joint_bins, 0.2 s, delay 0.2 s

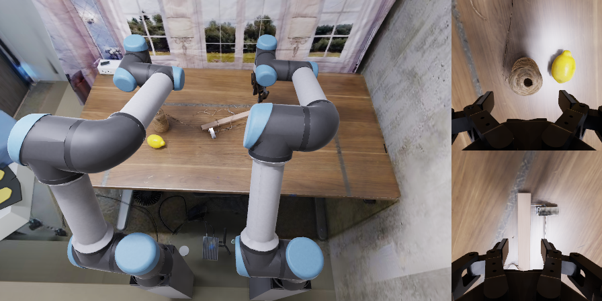R joints -183 -53 74 -111 -89 65, 723 -147 127, -1 1 -100, -92 -39 0, 44. L joints -187 -70 91 -110 -90 93, 622 310 187, -1 0 -100, -99 17 1, 85. Camera -152 -6 1080, 52 0 -86, 2 -100 1

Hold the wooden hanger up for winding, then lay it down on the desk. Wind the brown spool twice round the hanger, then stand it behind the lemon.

128 128 128 128 128 128 133 128 128 128 128 128 128 255
